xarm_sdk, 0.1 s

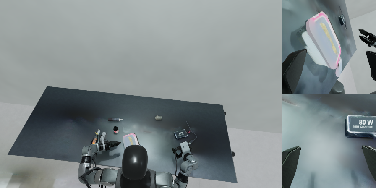R 238 -275 107, 72 32 -62, 40 -92 -2, 82. L 236 153 107, 39 -88 -27, -31 -41 86, 81. Camera -98 -9 1217, 57 2 -82, 7 -100 2
right.set_servo_cartesian([238.5, -274.7, 107.3, -178.3, -51.9, 22.2])
right.set_gripper_position(850)
left.set_servo_cartesian([236.2, 153.2, 106.9, 107.6, -25.5, 16.3])
left.set_gripper_position(844)

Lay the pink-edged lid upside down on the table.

right.set_servo_cartesian([238.5, -274.8, 107.4, -178.4, -51.9, 22.3])
left.set_servo_cartesian([223.0, 144.7, 108.3, 105.2, -19.1, 16.4])
left.set_gripper_position(850)
